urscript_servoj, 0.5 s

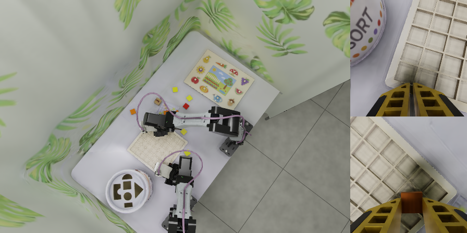R joints 31 109 67 -29 -4 -14, 343 -15 39, 25 23 -94, 71 -70 1, 25. L joints -58 77 24 -28 -34 -74, 178 121 19, 54 19 -82, 33 -94 0, 4. Camera 155 66 1352, 11 -14 -98, -78 -62 0
servoj([0.5337, 1.8944, 1.1667, -0.5062, -0.0756, -0.2462]) # right
rq_move(188) # right
servoj([-1.0050, 1.3433, 0.4163, -0.4869, -0.5870, -1.2890]) # left
rq_move(245) # left

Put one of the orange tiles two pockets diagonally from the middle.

servoj([0.5344, 1.9380, 1.1595, -0.4661, -0.0906, -0.2402]) # right
rq_move(202) # right
servoj([-1.0030, 1.3538, 0.4240, -0.4844, -0.5656, -1.2818]) # left
rq_move(247) # left
